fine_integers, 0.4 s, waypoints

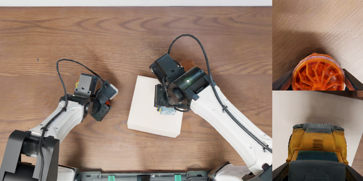R 255 -77 163, 18 5 -98, -5 -100 -6, 56. L 275 155 15, 24 -24 -94, -68 -73 1, 51. Camera 34 34 879, 33 -1 -94, -1 -100 1
25464,-7743,16310,-30773,917,-2728,5635,27461,15495,1458,27622,-10907,4699,5065

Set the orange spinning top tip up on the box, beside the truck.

25485,-8654,13653,-31407,1332,-2550,1482,27139,15567,5969,27716,-10939,4483,855
